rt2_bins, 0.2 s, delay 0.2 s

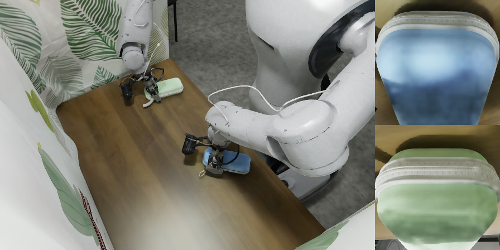R 327 -341 18, -26 5 -96, -17 -99 -1, 109. L 279 78 20, 0 0 -100, -69 -73 0, 109. Camera 587 410 873, -28 -50 -82, -87 50 -1

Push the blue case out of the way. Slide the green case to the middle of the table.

0 128 127 128 128 128 128 128 128 128 128 128 127 128 128
